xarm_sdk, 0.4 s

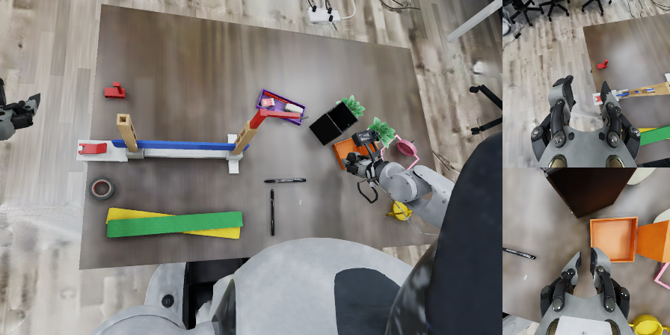R 373 -353 55, 50 19 -85, 27 -96 -5, 16. L 434 490 270, 82 -16 -56, -19 -98 0, 47. Camera 141 208 875, 24 -26 -94, -6 -96 26
right.set_servo_cartesian([372.8, -353.0, 55.0, -176.6, -32.0, 14.1])
right.set_gripper_position(112)
left.set_servo_cartesian([433.7, 490.4, 270.5, 179.8, -56.1, -10.6])
left.set_gripper_position(330)

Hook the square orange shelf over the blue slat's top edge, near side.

right.set_servo_cartesian([374.5, -362.5, 54.1, -179.7, -29.7, 18.0])
right.set_gripper_position(117)
left.set_servo_cartesian([433.7, 490.4, 270.5, 179.8, -56.1, -10.5])
left.set_gripper_position(331)
